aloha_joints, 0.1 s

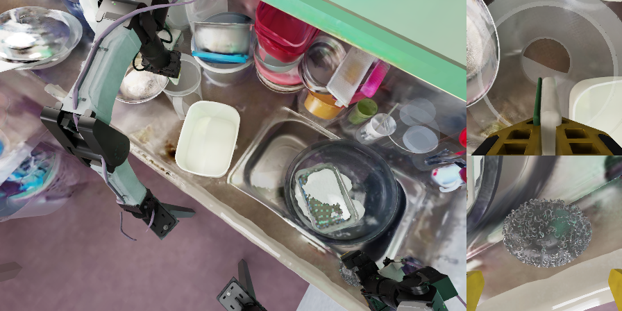R joints -28 108 75 -59 0 -7, 293 -385 62, -3 1 -100, -36 -93 0, 94. L joints 28 110 114 -81 0 0, 359 416 219, 20 10 -98, 46 -89 0, 7. Camera 179 -7 776, 20 19 -96, 67 -74 -1
[0.483, 1.925, 1.991, -1.413, 0.007, 0.007, 0.08, -0.490, 1.877, 1.315, -1.034, 0.001, -0.120, 0.99]

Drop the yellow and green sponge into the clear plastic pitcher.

[0.484, 1.913, 1.887, -1.252, 0.007, 0.007, 0.00, -0.488, 1.951, 1.244, -0.868, -0.003, -0.119, 1.00]
